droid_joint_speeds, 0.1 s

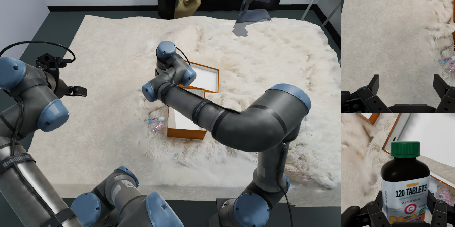R joints -49 -110 -88 -60 88 103, 596 36 215, 18 11 -98, -87 -44 -21, 69. L joints -45 -53 -110 -84 69 41, 377 362 436, 50 0 -87, -1 -100 0, 87. Camera -107 -28 1022, 56 2 -83, 1 -100 -2

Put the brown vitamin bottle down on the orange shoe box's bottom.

[-0.24, 0.23, 0.08, -0.50, 0.17, -0.22, 0.66, 0.00, 0.00, 0.00, 0.00, 0.00, 0.00, 0.01]
